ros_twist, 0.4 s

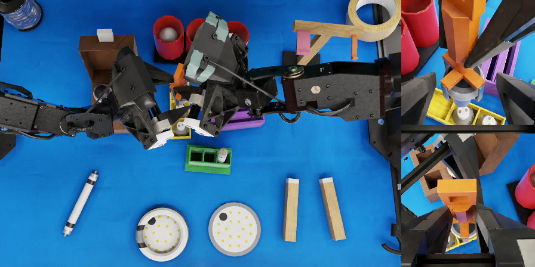R 39 29 194, 26 71 -65, 94 -34 -1, 17. L 35 34 145, 35 -79 -51, -91 -42 2, 52. Camera -145 21 757, 17 -4 -98, -1 -100 4

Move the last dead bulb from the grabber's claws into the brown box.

right_twist: {linear: {x: 0.000, y: 0.000, z: 0.000}, angular: {x: 0.00, y: 0.00, z: 0.00}}
right_gripper: {position: 0.000}
left_twist: {linear: {x: 0.005, y: -0.008, z: -0.007}, angular: {x: -0.03, y: 0.01, z: 0.00}}
left_gripper: {position: 0.053}
